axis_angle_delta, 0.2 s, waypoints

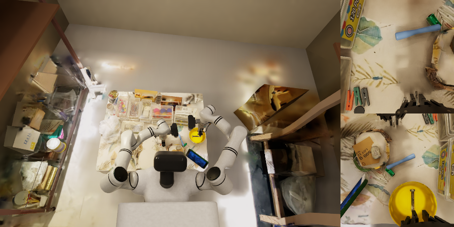R 378 -230 102, 0 0 -100, 100 0 0, 17. L 325 30 14, 0 0 -100, -99 -14 0, 14. Camera -122 6 1365, 46 -2 -89, 0 -100 2

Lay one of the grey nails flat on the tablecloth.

right position: 0.0 0.0 0.0; rotation: 0.96 -0.23 -0.14 0.5; gripper: 1.8
left position: -0.2 0.0 -0.5; rotation: 0.19 0.43 -0.88 0.4; gripper: 1.3
